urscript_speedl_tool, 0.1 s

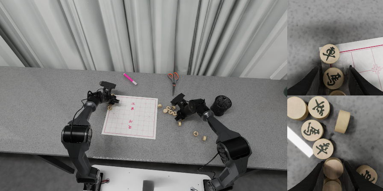R 221 886 469, -17 96 21, 75 -1 66, 25. L -198 884 580, 16 85 50, 95 0 -30, 36. Camera 905, 0 82 57, 100 0 0

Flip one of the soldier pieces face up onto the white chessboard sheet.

speedl(in_tool([0.017, -0.008, -0.059, 0.00, 0.00, 0.00]), a=5) # right
rq_move(209) # right
speedl(in_tool([0.029, 0.001, -0.043, 0.01, 0.03, 0.01]), a=5) # left
rq_move(162) # left
